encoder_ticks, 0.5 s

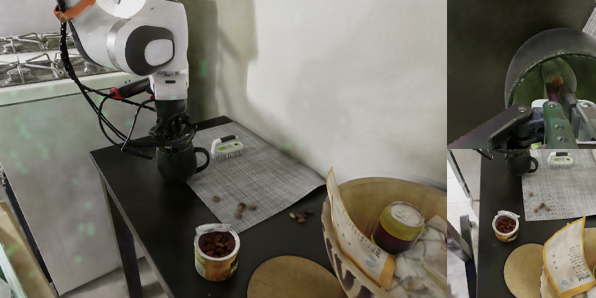R joints 12 10 0 -142 -1 152 90, 466 98 93, 0 0 -100, 98 21 0, 8. Camera 107 -428 500, 61 59 -53, 71 -70 5
2189,2167,2043,434,2042,3781,3069,8

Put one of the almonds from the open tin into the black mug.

2191,2177,2043,445,2040,3781,3071,0
